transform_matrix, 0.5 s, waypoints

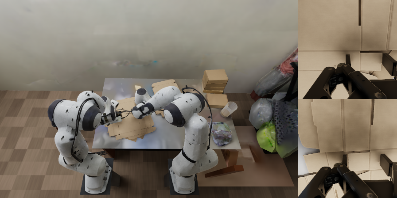R 445 31 17, -3 10 -99, -25 96 10, 60. L 392 223 19, 2 -10 -99, -25 96 -11, 59. Camera -142 -31 1247, 52 -2 -86, 0 -100 2
right matrix: -0.967 -0.251 -0.034 0.445 -0.254 0.963 0.096 0.031 0.009 0.102 -0.995 0.017; gripper: 0.060
left matrix: -0.968 -0.251 0.025 0.392 -0.252 0.962 -0.104 0.223 0.002 -0.106 -0.994 0.019; gripper: 0.059

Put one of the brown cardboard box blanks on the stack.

right matrix: -0.967 -0.252 -0.033 0.446 -0.254 0.962 0.097 0.031 0.008 0.102 -0.995 0.012
left matrix: -0.968 -0.250 0.028 0.394 -0.252 0.962 -0.103 0.223 -0.001 -0.107 -0.994 0.016; gripper: 0.060
